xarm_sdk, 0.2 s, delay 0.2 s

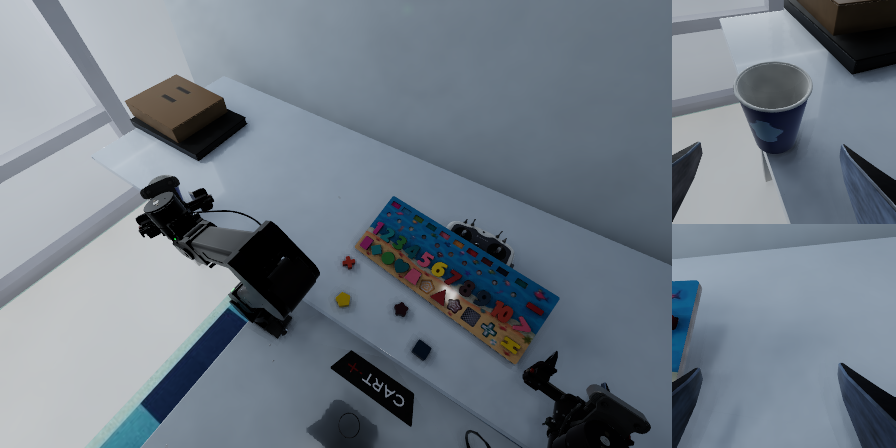R 234 -313 66, 97 -7 -23, -8 -100 -3, 88. L 60 625 103, 33 87 -36, 94 -35 0, 88. Camera -124 14 714, 49 32 -81, 56 -83 1
right.set_servo_cartesian([234.2, -313.3, 66.3, -172.0, -76.3, -12.1])
right.set_gripper_position(850)
left.set_servo_cartesian([60.0, 624.6, 103.0, 179.3, -69.1, 70.0])
left.set_gripper_position(850)

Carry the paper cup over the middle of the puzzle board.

left.set_servo_cartesian([65.4, 646.8, 92.2, 179.0, -69.1, 70.0])
